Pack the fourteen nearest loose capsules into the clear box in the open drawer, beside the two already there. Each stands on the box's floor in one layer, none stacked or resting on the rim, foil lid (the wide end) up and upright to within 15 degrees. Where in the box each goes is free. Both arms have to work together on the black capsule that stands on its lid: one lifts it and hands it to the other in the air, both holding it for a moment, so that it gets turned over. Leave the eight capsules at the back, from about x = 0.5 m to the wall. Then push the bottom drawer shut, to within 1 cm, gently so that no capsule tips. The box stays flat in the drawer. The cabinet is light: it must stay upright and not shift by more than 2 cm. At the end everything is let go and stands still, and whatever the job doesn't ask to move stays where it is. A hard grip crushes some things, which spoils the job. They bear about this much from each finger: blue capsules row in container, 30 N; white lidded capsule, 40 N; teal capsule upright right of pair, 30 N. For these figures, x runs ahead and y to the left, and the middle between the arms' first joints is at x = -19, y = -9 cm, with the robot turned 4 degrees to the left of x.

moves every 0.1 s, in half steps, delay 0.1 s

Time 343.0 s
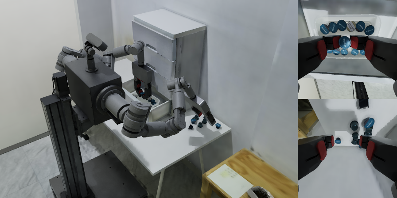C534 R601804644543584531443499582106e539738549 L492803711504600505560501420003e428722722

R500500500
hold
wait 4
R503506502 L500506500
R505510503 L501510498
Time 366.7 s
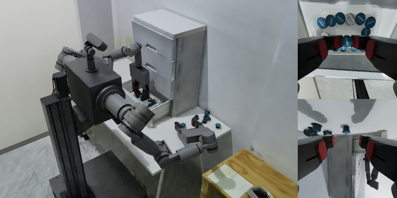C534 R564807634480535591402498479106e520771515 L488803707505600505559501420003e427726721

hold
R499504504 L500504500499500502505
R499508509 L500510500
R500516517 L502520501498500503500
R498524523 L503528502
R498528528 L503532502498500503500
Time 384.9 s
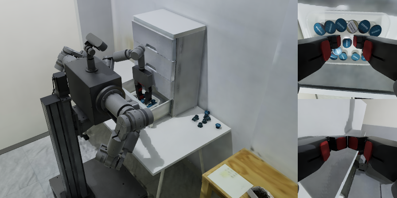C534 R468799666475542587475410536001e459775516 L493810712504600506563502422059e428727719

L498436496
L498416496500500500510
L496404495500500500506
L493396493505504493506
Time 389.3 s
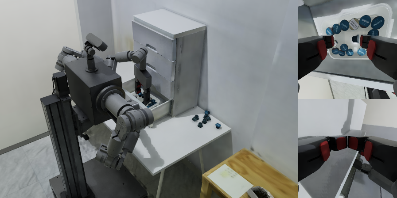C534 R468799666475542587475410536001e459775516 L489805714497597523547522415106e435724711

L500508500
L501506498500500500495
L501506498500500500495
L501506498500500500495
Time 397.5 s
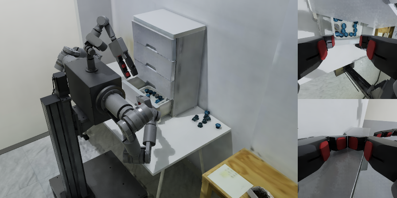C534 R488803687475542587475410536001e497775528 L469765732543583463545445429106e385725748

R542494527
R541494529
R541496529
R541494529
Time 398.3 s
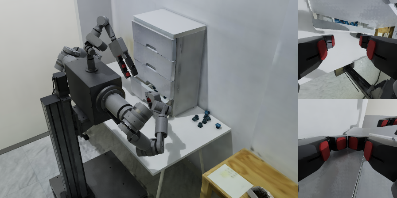C534 R503802698475542587475410536001e513768536 L469765732543583463545445429106e385725748

R523496516
R520496514
R516498512
R513498509
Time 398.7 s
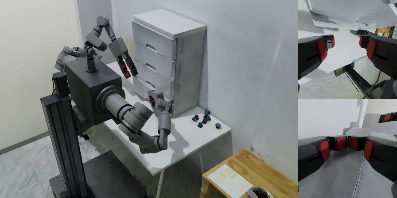C534 R508801701475542587474410536001e517765539 L469765732543583463545445429106e385725748

R511498508e520486502
R510498507e522486501
R509498504
R506500502
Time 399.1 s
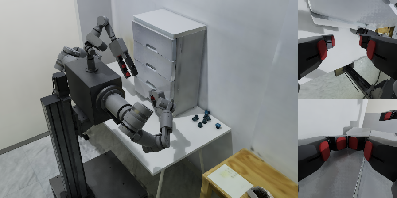C534 R509801703474542587474410536001e520763540 L469765732543583463545445429106e385725748

R504500501
hold
R504500501
R503498502
hold
R504500501
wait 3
R504498501
R506498502
R506498502
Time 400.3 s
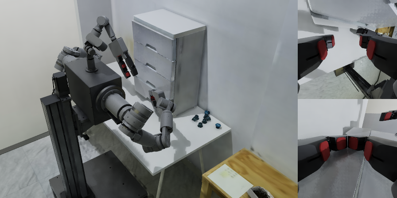C534 R509801703474543587474410536001e520762541 L469765732543583463545445429106e385725748

R506498502
R508498503
R508498503e515492496
R506498502e515492496
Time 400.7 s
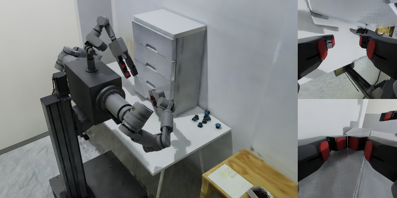C534 R509801703474543586474411536001e521762541 L469765732543583463545445429106e385725748

R507498500
R507500500
R506498502
R506498502
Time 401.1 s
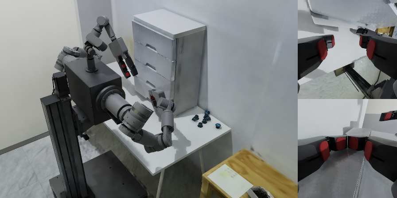C534 R509801703474543586474410536001e522761540 L469765732543583463545445429106e385725748

R507500500
R504500501
R506498502
R506498502
R506498502
R507498500
R507500500
R506498502
R504498501
R504498501
R507498500
R506498495
R505500486
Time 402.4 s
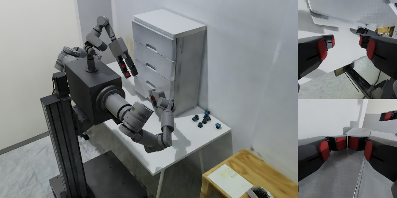C534 R509801702474543587474410536001e522762539 L469765732543583463545445429106e385725748

R495500465
R485500448
R486500426
R488502410
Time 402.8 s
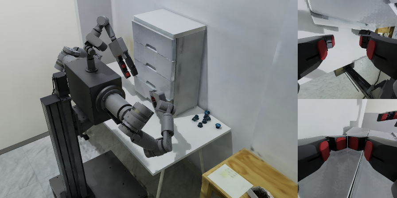C534 R508799693475542587475410536001e521765529 L469765732543583463545445429106e385725748

R500498390498502499540
R507496373498502499540
R513496374500500500540
R514500380499500502540
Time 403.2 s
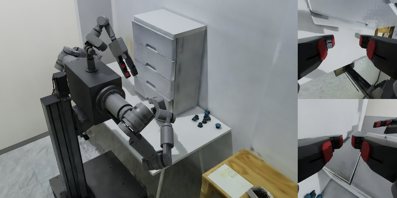C534 R509798669476542588475410536034e520769510 L469765732543583463545445429106e385725748

R509498415497500500540e484502425
R505500447498500499535e483502458
R500500476500500500526
R499500492500500500514
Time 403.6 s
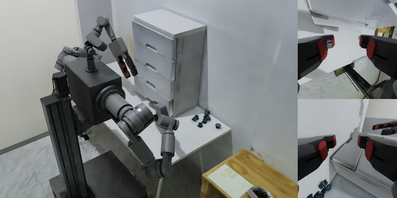C534 R510798656476543587475411537106e518769497 L469765732543583463545445429106e385725748

hold
hold
hold
hold
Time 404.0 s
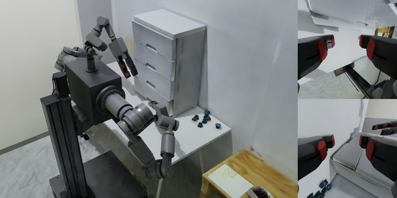C534 R510798656476543587475411537106e518769497 L469765732543583463545445429106e385725748

hold
hold
hold
hold
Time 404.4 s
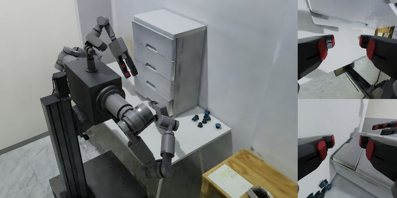C534 R510798656476543587475411537106e518769497 L469765732543583463545445429106e385725748

hold
hold
hold
hold
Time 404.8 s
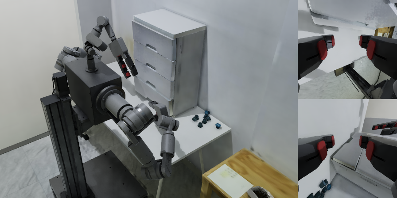C534 R510797656476543587475411537106e518769497 L469765732543583463545445429106e385725748

done
